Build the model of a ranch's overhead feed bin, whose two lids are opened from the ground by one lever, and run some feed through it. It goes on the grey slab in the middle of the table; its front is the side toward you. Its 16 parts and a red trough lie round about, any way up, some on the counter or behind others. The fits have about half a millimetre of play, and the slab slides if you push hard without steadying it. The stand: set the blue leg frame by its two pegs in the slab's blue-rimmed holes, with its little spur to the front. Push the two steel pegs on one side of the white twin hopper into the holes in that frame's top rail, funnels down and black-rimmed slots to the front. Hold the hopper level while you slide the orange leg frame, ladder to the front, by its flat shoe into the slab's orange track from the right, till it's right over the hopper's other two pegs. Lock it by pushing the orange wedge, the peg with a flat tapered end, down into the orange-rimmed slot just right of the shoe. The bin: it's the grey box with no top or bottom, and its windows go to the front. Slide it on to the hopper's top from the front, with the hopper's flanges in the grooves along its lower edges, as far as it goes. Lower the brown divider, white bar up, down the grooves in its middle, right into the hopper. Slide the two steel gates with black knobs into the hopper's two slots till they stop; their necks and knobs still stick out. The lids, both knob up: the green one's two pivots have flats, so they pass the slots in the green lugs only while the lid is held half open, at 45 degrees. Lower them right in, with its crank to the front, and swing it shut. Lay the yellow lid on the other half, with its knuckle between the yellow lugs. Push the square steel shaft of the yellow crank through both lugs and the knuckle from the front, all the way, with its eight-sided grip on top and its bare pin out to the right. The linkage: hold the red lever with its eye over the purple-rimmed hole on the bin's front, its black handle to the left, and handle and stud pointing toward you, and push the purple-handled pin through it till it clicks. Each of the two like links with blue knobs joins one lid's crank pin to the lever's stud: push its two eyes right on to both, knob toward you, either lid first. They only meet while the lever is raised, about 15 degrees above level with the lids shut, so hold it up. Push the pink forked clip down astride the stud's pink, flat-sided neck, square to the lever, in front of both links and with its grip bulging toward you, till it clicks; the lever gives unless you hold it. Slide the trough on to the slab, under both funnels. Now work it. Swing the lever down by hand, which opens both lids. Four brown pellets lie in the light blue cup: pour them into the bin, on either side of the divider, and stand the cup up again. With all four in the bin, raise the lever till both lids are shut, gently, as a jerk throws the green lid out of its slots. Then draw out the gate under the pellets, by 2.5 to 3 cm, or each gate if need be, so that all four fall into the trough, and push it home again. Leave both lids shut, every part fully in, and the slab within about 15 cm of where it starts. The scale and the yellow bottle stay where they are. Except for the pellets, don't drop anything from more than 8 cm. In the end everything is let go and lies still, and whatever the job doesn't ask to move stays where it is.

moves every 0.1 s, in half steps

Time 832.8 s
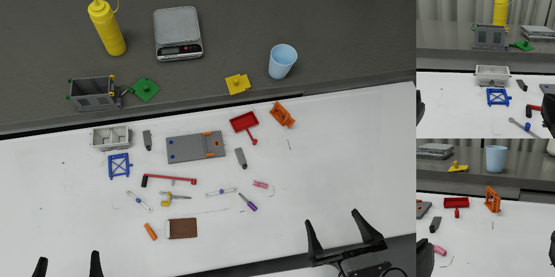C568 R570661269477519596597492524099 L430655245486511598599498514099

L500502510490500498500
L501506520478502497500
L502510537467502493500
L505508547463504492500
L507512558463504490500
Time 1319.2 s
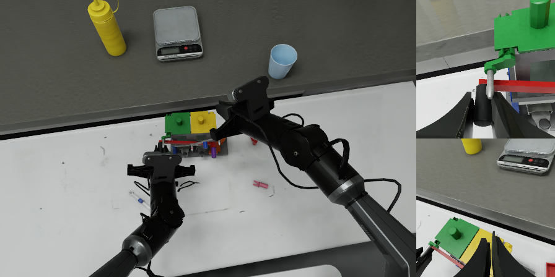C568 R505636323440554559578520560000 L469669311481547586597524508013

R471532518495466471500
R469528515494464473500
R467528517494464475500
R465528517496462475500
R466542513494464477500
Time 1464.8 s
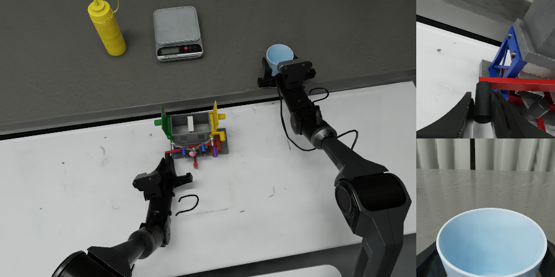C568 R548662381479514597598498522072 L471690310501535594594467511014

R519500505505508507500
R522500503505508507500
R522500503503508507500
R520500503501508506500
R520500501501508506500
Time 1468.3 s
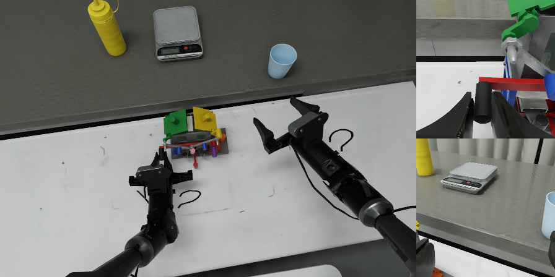C568 R538648328447523582583497555098 L468678310487537592599502513014

R469500438488478496500 L508474503497504518490
R475504451488484498500 L508478503497504516490
R474506447488482498500 L508478503500504514490
R469506440486480496500 L510478504499504516490
R470506445486482496500 L510478504500504514490
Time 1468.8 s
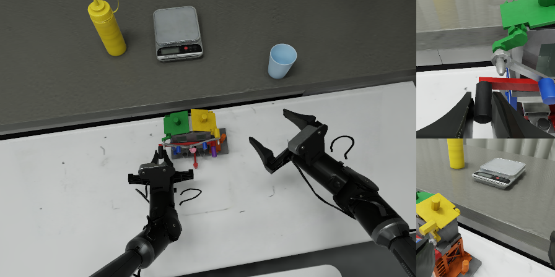C568 R533645316436528572574496567098 L468674310484537591598512513014

R467504440486482498500 L510478504500504514490
R469506440484484497500 L510480504500504514490
R473510443484486497500 L510480504500504514490
R482514463486492498500 L510482504500504510490
R486516473488498500500 L510484504500504510490
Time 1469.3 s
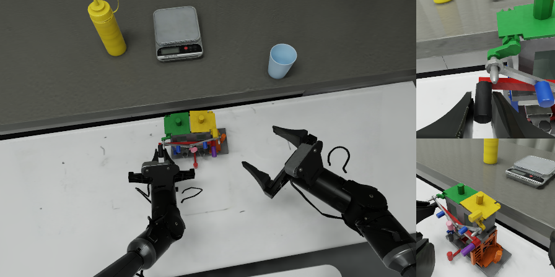C568 R528642302427532561563496577098 L469672310481537591597518513014

R489514482488500500500 L509486506501504508490
R490514486488502500500 L509486506501504508490
R493516493488504500500 L509486506501504508490
R494518497488506500500 L507486505501506508490
R498518502490506498500 L507488505503506507490
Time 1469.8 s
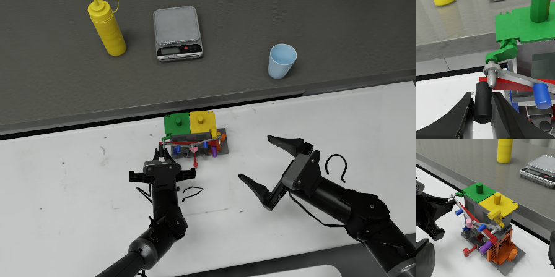C568 R525641296424533557559497581098 L469671310479538590597521513014

R499518504490508498500 L509488506503506507490
R500520510490510498500 L510488504501506506490
R503520517490510500500 L509484506503506509490
R506522525490512500500 L509484506500504510490
R508522528490514500500 L510486504501504508490
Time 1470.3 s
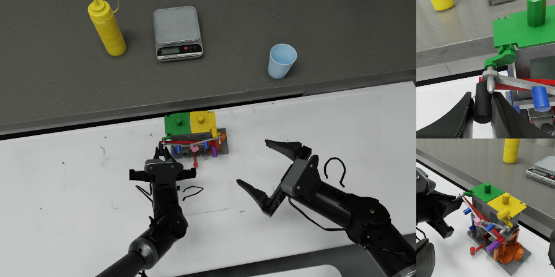C568 R524640293423533555557497582098 L469669310479537591596525512014

R508522528490514500500 L508488501501502506490
R508522528490514500500 L506492501
R506520523492512499500 L506494501
R505516519494508499500 L506494501
R502508511 L506494503
